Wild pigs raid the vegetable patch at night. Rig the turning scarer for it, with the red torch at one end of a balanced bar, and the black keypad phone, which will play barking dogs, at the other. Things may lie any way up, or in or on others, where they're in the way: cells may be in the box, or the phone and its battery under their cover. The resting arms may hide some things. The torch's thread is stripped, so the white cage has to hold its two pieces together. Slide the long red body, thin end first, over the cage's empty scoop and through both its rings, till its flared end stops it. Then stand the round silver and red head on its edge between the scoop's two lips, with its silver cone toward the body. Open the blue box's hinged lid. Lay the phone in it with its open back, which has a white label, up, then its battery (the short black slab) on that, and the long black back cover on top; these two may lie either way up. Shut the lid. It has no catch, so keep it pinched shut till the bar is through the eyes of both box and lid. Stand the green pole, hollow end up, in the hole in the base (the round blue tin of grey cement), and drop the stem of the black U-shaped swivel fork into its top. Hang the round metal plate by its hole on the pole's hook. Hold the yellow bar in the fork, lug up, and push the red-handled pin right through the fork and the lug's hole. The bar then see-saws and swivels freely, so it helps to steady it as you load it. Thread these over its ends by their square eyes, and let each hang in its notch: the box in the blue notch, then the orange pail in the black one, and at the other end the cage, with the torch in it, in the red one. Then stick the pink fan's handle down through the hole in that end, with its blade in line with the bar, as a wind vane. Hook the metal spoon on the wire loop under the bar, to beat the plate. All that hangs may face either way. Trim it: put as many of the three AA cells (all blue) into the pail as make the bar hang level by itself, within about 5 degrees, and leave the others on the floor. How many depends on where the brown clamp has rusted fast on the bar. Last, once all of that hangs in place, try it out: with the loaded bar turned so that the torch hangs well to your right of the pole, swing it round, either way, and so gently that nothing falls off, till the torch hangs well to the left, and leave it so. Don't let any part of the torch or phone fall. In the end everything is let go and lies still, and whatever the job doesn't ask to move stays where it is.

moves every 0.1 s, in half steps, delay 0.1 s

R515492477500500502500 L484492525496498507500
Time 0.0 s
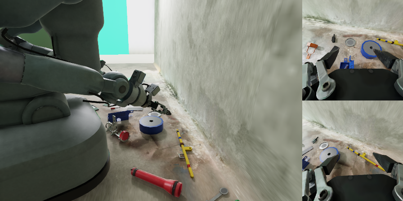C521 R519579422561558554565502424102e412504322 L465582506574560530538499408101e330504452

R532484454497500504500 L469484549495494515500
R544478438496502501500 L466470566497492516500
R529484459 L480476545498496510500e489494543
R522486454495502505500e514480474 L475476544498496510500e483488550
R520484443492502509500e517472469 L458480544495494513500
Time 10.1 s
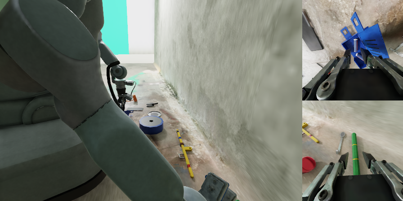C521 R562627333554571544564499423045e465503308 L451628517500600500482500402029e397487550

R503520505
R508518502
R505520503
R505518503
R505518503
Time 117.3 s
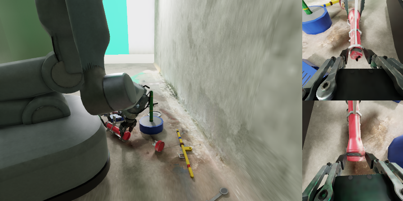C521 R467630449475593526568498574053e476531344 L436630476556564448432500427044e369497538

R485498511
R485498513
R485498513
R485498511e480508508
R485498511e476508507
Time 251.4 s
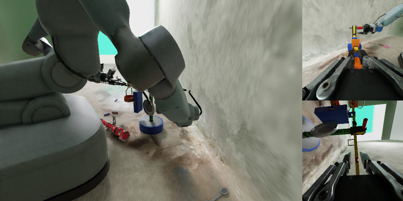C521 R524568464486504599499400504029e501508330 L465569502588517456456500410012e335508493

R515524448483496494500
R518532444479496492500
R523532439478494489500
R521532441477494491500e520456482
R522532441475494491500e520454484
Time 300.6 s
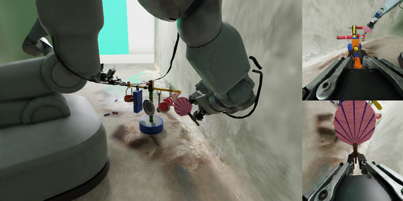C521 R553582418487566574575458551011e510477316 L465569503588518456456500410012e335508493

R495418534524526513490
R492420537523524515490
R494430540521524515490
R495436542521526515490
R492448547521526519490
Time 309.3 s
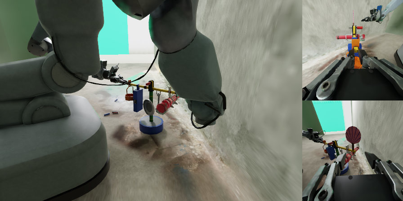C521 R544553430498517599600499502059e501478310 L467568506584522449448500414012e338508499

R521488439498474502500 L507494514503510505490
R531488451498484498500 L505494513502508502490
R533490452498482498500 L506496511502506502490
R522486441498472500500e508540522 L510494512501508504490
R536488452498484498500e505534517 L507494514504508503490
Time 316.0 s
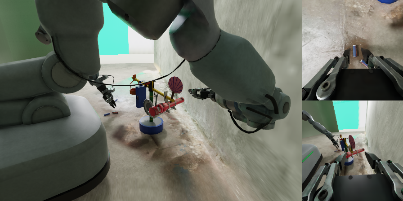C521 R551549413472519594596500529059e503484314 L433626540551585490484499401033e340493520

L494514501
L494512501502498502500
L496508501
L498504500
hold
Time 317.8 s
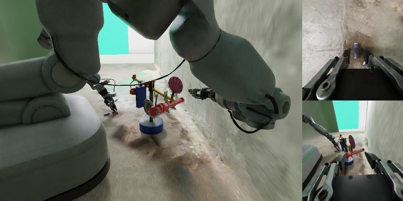C521 R551549413472519594596500529059e503484314 L434635541549587493486500401033e344501517

L505514497
L507514497
L504508499500500500467
L500502500500500500467
L498500500500500500478
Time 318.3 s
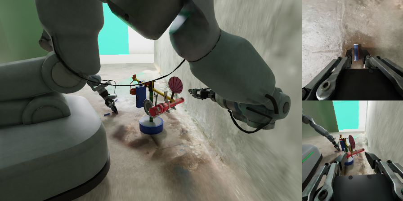C521 R551549413472519594596500529059e503484314 L435638540549587493486500401017e345503516

L500500500500500500488
L500500500500500500488
L498500500500500500488
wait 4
L500472502
L499444504498502500490
L508416522497514493490
L510404533495522487490
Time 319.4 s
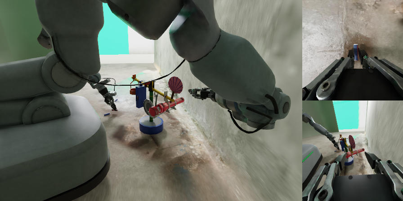C521 R551549413472519594596500529059e503484314 L435631541549586491484499401013e343498519

L518402530493526484490
L527404518493530484490
L541404498493532484490
L553400489493532484490
L565402473492532482490
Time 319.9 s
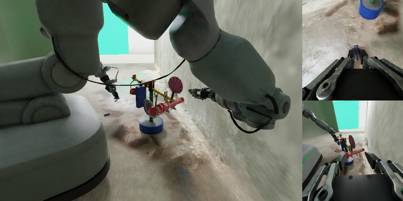C521 R551549413472519594596500529059e503484314 L441606544555578471459496409013e344485529

L568406467493530482490
L570412457493526484490
L572414450493526484490
L574422440493524484490
L573430434495524487490
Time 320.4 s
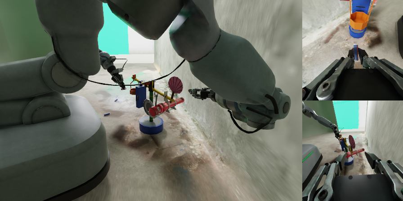C521 R551549413472519594596500529059e503484314 L457584533556568452437498422013e348483533

L558448439496518491490
L546460455497512493490
L532474466497510495490e509524494
L527478471497508495490e508522493
L523482480499504496490
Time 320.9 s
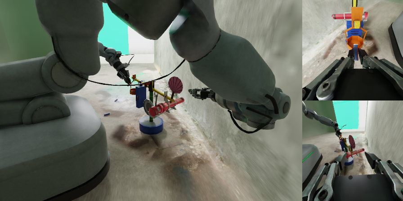C521 R551549413472519594596500529059e503484314 L468574521553563443427499431013e352489533

L517484485
L513492484500504498490
L513496486
L511498486
L511500486
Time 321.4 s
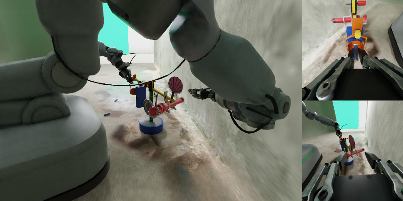C521 R551549413472519594596500529059e503484314 L472572518553562442426500433013e353491533

L513500484
L513498486
L508498491
L503498496
hold
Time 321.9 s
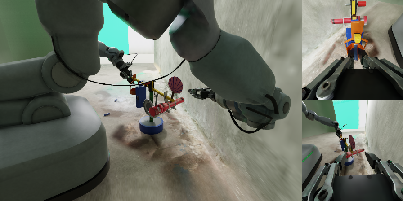C521 R551549413472519594596500529059e503484314 L474573516553562442426500433013e354493532

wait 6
L510504490498498500490
L519510479
L519516475498498498490
L518516481498496498490
L509512488
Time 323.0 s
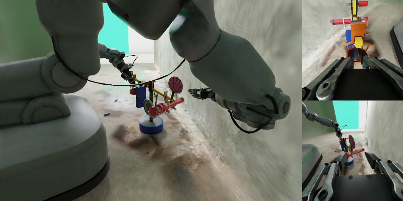C521 R551549413472519594596500529059e503484314 L477575512555561442427501432013e355496531

L503514495
L500516498
L500518500
L502512502
L502510502
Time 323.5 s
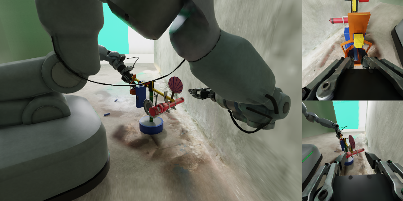C521 R551549413472519594596500529059e503484314 L478578511555560442427500431013e356499530

L502512502
L500516502
L500516502
L500510502
hold
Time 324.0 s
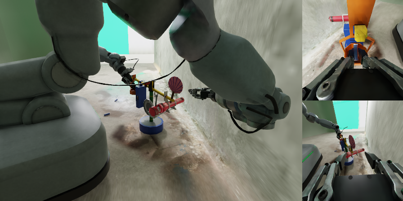C521 R551549413472519594596500529059e503484314 L478581511555560442427500431013e357500529

hold
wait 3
L500500500500500500514
L500500500500500500507
hold
hold
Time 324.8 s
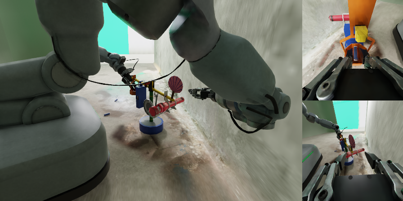C521 R551549413472519594596500529059e503484314 L478581511555560442428500431020e357500529

hold
hold
L489480512
L477460524
L463444539
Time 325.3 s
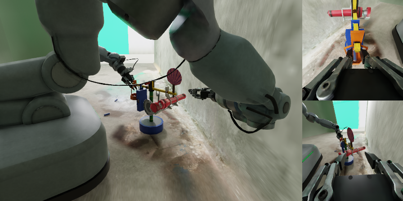C521 R551549413472519594596500529059e503484314 L477579512555560442428500431020e356498530

L456438542
L472464527
L491490506
L495500493
L497498495
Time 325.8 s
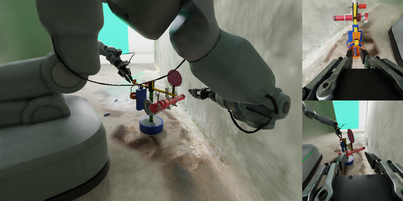C521 R551549413472519594596500529059e503484314 L471570519555561443428501431020e351488533

hold
hold
hold
hold
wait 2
L487460483509504506480
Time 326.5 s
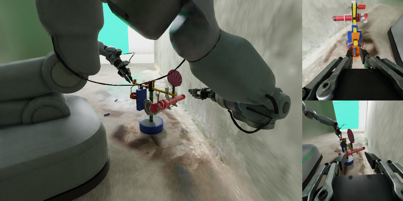C521 R551549413472519594596500529059e503484314 L471570519555560442428500431020e351485534

L475420464518508512480
L480402451525516516489
L482416441525518519500
L500442451527518518500
L518464465527518516500e619318558
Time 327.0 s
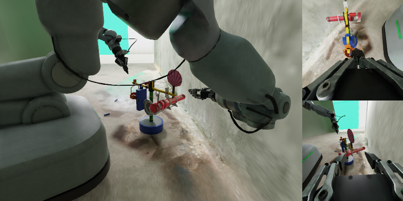C521 R551549413472519594596500529059e503484314 L466554513543575450423502436000e350462540

L523496480530518523500
L534512485528516522500
L551520498527516520500
L560526508523514517500
L556524516518510512500
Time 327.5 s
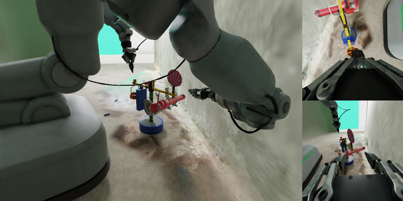C521 R551549413472519594596500529059e503484314 L476552508520592468414501449000e390426551

L551530519514508509500
L554540524514506509500
L548536522513504507500
L524538511507500504500
L504542503
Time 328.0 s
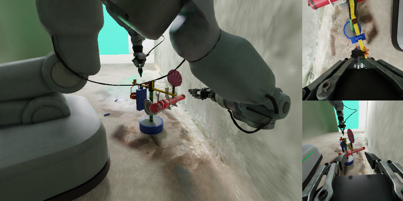C521 R551549413472519594596500529059e503484314 L488560511511597478411500455000e416424549

L494534499
L498528500
L500526500
L498524500
L498518502
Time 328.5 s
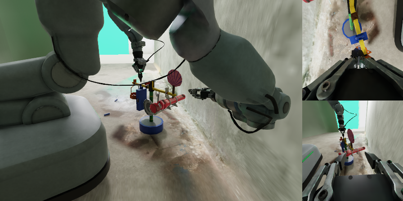C521 R551549413472519594596500529059e503484314 L487567510510597478411499454000e421428549

L500516502e497514505
L501512504
L498506502
L494502499
L491502494
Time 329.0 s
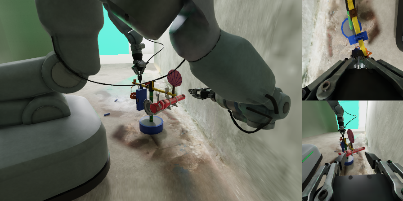C521 R551549413472519594596500529059e503484314 L486571509510597478411499455000e421431550

L495502497
hold
L499500506
L499500506
hold
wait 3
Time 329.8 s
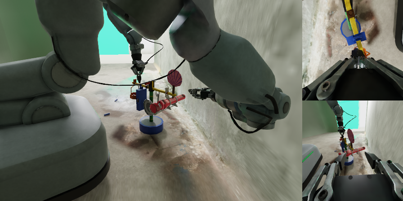C521 R551549413472519594596500529059e503484314 L485571508510597478411499455000e420431550

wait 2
L500500500
L498502500
L495502495
L491500492
L486500487
L484500487498500498500
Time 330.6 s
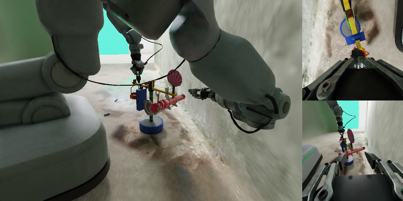C521 R551549413472519594596500529059e503484314 L484571508511597479411500454000e419431551

L483500482
L480500479498498500500
L479500473
L478500469496496499500
L477500463
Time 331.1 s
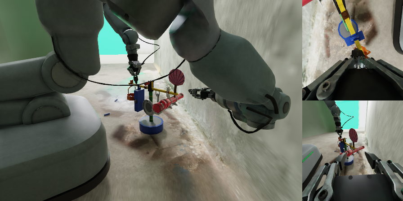C521 R551549413472519594596500529059e503484314 L480571504512597479411501454000e417431551

L475502462496496501500
L475502454
L478502450496496499500e509500498
L483500445e515498497
L481500445496498499500
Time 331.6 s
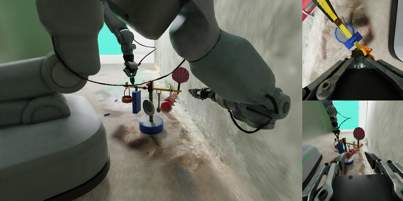C521 R551549413472519594596500529059e503484314 L475571494515596477414501450000e416433552

L488500442
L490500439496496501500e534506493
L497500434496496499500e545504489
L501500437496498499500
L505502436494498499500
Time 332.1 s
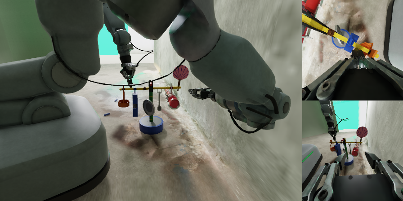C521 R551549413472519594596500529059e503484314 L474571482517596476416501447000e422434551

L515500436
L519500437496494499500e564508479
L525500438496488499500e569504474
L529500447496486499500
L533500448496482497500
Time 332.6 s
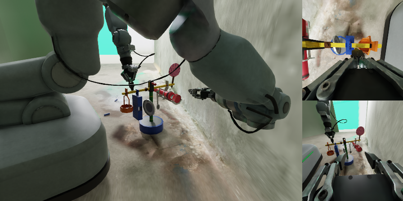C521 R551549413472519594596500529059e503484314 L478572468519595475419501441000e434437547

L542502454498480498500
L542502454498482500500e562510466
L549500463498482500500e561498462
L553498472500482498500
L556498477500480498500
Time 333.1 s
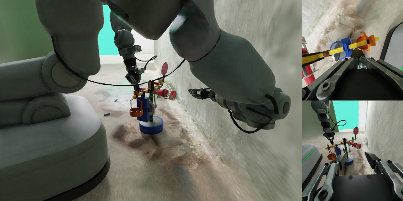C521 R551549413472519594596500529059e503484314 L488572457524594478432500427000e448442540

L552500476498482500500
L553500482498482500500e534506474
L552500486498482500500e532504476
L551500492500486498500
L550500496500486498500
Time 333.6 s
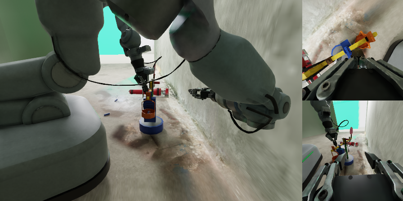C521 R551549413472519594596500529059e503484314 L500572453528594482444500417000e456445535

L542500496498486500500
L539500498498486500500
L537500500500488500500
L533500499500488498500
L528500502498490498500e502518500
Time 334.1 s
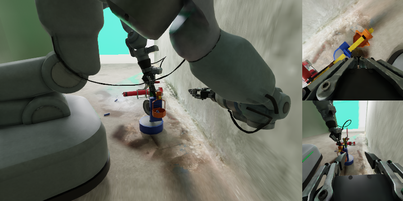C521 R551549413472519594596500529059e503484314 L509572453530594485453500411000e459447533

L522502501498492500500e499518504
L518500502500494502500
L516500501500494500500
L513500499
L507500497
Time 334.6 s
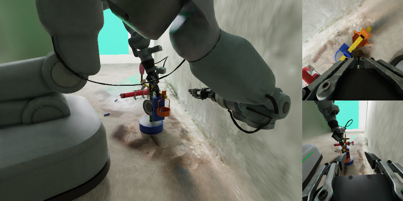C521 R551549413472519594596500529059e503484314 L514572455531594487460501409000e459449532

L499498494
L492498490
L486498487
L486498487
L492498490e495510505
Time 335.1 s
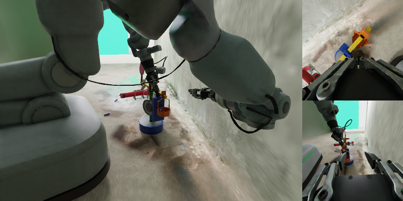C521 R551549413472519594596500529059e503484314 L513572454532594488460502408000e459449532

L497500493e495510505
L499500496
L499500496
L501500496
L501500496
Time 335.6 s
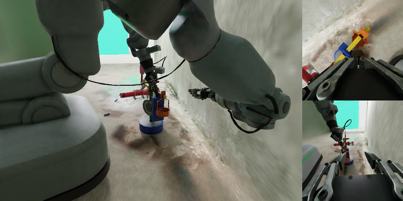C521 R551549413472519594596500529059e503484314 L512571454531594488460501408000e459450533

L501500496
L501500496
L501500496
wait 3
L487468495
L471438490
